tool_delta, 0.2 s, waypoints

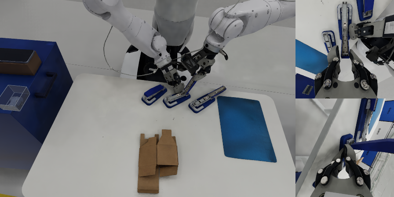R 173 712 567, 51 61 -61, 38 -79 -47, 0. L 224 606 567, -25 96 -14, -48 0 88, 25. Camera 729, 2 81 59, 100 -3 0

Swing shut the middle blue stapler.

R499489499504500499500 L542500508500507499493
